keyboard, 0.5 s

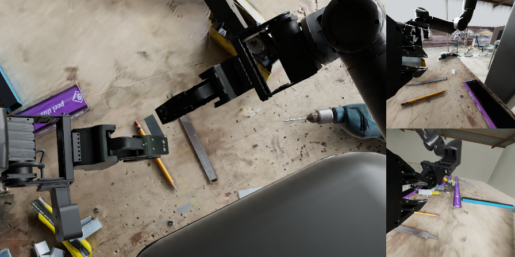R -36 743 170, -84 42 -35, 30 88 36, 39. L -59 760 114, 88 47 10, -46 88 -5, 26. Camera 898, 0 98 19, 100 0 0

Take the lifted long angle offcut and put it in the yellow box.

R> a25 f13 s10 L> x17
